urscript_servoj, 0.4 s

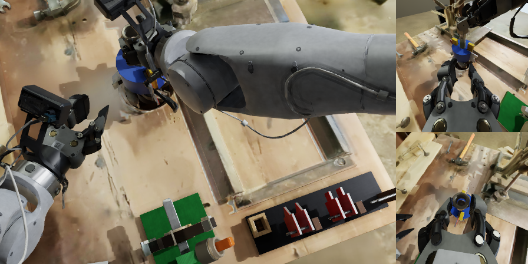R joints 34 -84 -44 -80 52 24 2, 621 42 214, 74 37 -57, 44 -90 -1, 42. L joints -46 -71 88 -110 -33 -6 54, 513 141 189, 71 -63 -31, -66 -75 0, 25. Camera 223 42 798, 30 -9 -95, -29 -96 0
servoj([0.5972, -1.4654, -0.7613, -1.3891, 0.9013, 0.4158, 0.0358]) # right
rq_move(166) # right
servoj([-0.8017, -1.2393, 1.5286, -1.9267, -0.5796, -0.1018, 0.9421]) # left
rq_move(202) # left

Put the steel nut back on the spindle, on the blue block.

servoj([0.5717, -1.4664, -0.7691, -1.3859, 0.8960, 0.4154, 0.0168]) # right
rq_move(254) # right
rq_move(201) # left
